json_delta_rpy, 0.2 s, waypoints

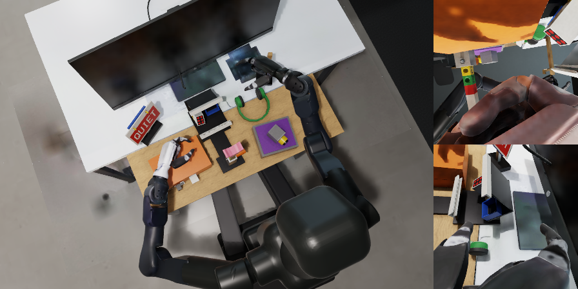R 590 -136 202, 16 79 -59, 98 -5 20, 83, tips 18 71 174, 19 167 186, 0 92 117, -19 97 120, -36 104 117. L 446 142 160, -4 -96 -28, 98 -9 15, 23, tips -3 96 163, -2 140 175, 10 97 113, 24 100 112, 41 104 109. Camera 177 167 1456, 18 -8 -98, -44 -90 0

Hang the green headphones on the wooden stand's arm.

{"right": {"position": {"x": -10.2, "y": -6.5, "z": 13.8}, "rotation": {"roll": 4.9, "pitch": 2.0, "yaw": 1.9}, "grip": 0.90, "thumb": {"thumb_x": 0.0, "thumb_y": 0.1, "thumb_z": 0.0}, "index": {"index_x": 0.0, "index_y": -0.3, "index_z": 0.1}, "middle": {"middle_x": 0.0, "middle_y": 0.0, "middle_z": -0.1}}, "left": {"position": {"x": -4.0, "y": -29.0, "z": -1.0}, "rotation": {"roll": 4.3, "pitch": -2.4, "yaw": -3.9}, "grip": 0.31, "thumb": {"thumb_x": 0.1, "thumb_y": 0.6, "thumb_z": -0.2}, "index": {"index_x": 0.1, "index_y": -0.7, "index_z": -0.2}, "little": {"little_x": 0.0, "little_y": 0.0, "little_z": -0.1}}}
